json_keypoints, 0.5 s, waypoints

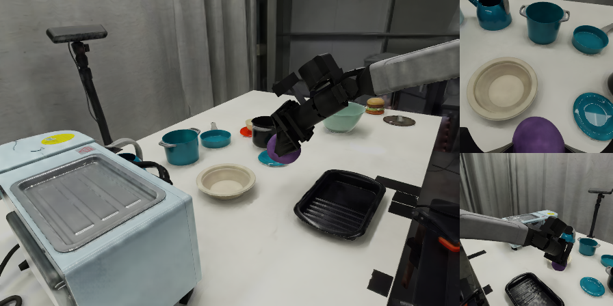R 546 -108 112, 78 3 -63, 7 -100 3, 51. Camera 291 506 443, 50 -74 -45, -84 -54 -5
{"arm": {"points": [452.1, -111.8, 187.1, 543.2, -72.7, 110.9, 547.9, -143.2, 113.1]}}

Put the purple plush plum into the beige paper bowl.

{"arm": {"points": [541.3, -44.9, 171.0, 637.2, -16.4, 99.5, 638.2, -70.2, 99.6]}}
